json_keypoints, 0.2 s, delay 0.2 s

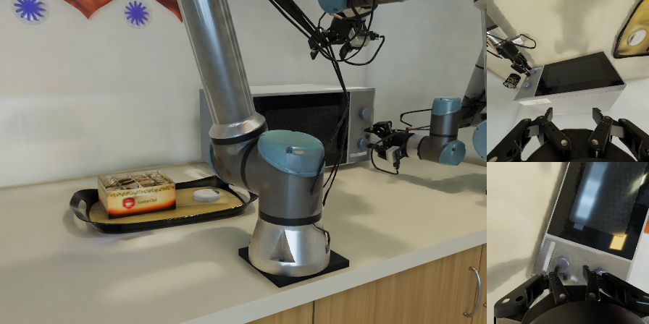R 447 -245 114, 100 7 0, -2 31 95, 55. L 370 22 381, 75 -15 -64, 20 98 1, 87. Camera -603 833 372, 85 -47 -23, -49 -87 0
{"right": {"points": [327.3, -253.1, 113.3, 447.9, -256.8, 77.7, 446.2, -233.0, 149.3]}, "left": {"points": [279.6, 40.0, 458.5, 380.3, 74.7, 381.6, 359.1, -30.2, 381.0]}}

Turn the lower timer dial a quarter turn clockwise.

{"right": {"points": [327.4, -253.0, 95.1, 448.4, -266.0, 62.9, 445.8, -223.9, 126.3]}, "left": {"points": [279.6, 40.0, 458.4, 380.3, 74.9, 381.5, 359.1, -30.2, 380.8]}}
